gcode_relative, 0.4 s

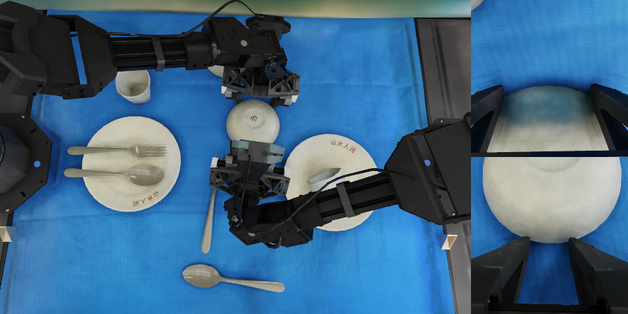R 32 -36 13, 76 -9 -64, -12 -99 -1, 29. L 155 -51 13, 2 1 -100, -11 -99 -1, 66. Camera -137 6 678, 24 -2 -97, 1 -100 2

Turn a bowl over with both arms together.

T1 G91 G1 X-0.4 Y0.0 Z0.0 A0.0 B0.0 C0.0 S29.9
T2 G91 G1 X0.0 Y0.8 Z4.1 A0.1 B-0.7 C0.2 S66.6
